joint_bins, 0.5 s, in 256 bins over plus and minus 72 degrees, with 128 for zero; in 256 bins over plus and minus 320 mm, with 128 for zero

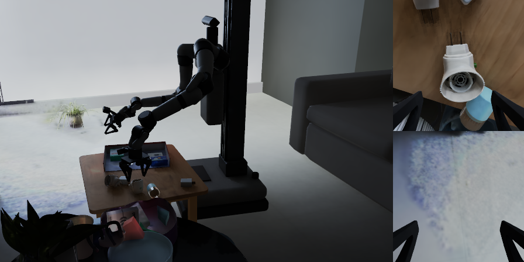R joints 5 13 0 -97 -1 39 1, 600 -281 37, 76 -14 -64, 0 -98 22, 89. L joints -33 58 -39 -71 -8 23 -62, 485 476 77, 2 0 -100, -86 -51 -1, 74. Torso joints 301. Base. Camera 575 1972 820, -21 -91 -34, -97 23 0

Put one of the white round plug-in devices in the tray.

128 128 128 128 128 128 128 252 133 116 134 142 119 121 130 202 128 128 128 128
